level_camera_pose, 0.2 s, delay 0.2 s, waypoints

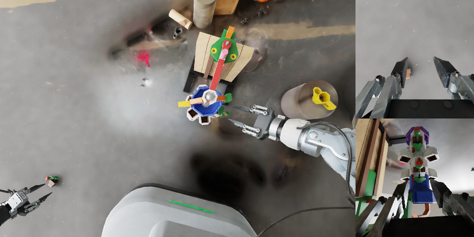R 144 654 58, -69 64 33, -41 3 -91, 40. L -586 839 -234, 36 89 29, 70 -5 -71, 45. Camera 967, -5 100 7, 100 5 0
R536664264431564533459503409040 L354710191536589529570495429045

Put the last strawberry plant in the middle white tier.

R536664264431564532459503409041 L342715189529591528573498432045
